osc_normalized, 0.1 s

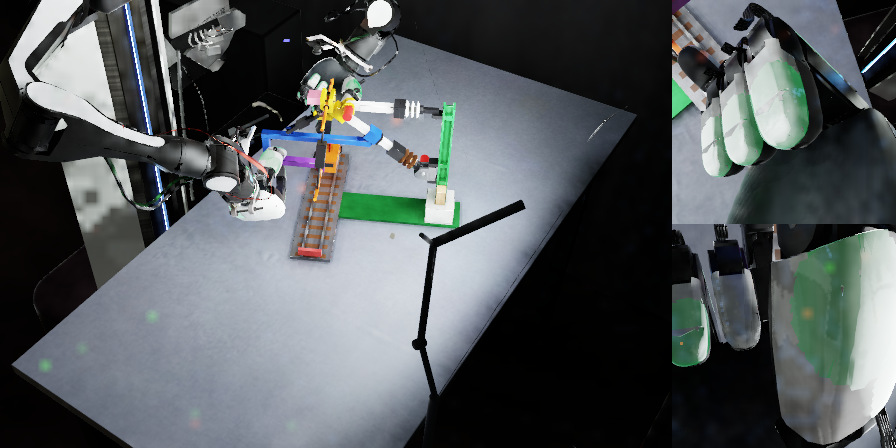R 279 11 101, 9 100 -2, 0 2 100, 20, tips 34 95 72, 35 50 76, 22 75 8, 38 73 -4, 53 71 -16. L 322 111 146, 65 -69 -32, -64 -27 -72, 38, tips 26 -105 80, 26 -41 82, 19 -74 16, 36 -73 4, 52 -73 -7. Camera 999 -866 1044, -40 59 -70, 83 56 0

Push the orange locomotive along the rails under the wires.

[0.000, 0.000, 0.000, 0.000, 0.000, 0.000, 0.44, 0.000, 0.000, 0.000, 0.000, 0.000, 0.000, 0.000, 0.000, 0.000, 0.000, 0.000, 0.000, 0.000, 0.000, 0.000, -0.008, 0.013, 0.004, 0.000, 0.000, 0.000, 0.04, 0.000, 0.000, 0.000, 0.000, 0.000, 0.000, 0.000, 0.000, 0.000, 0.000, 0.000, 0.000, 0.000, 0.000, 0.000]
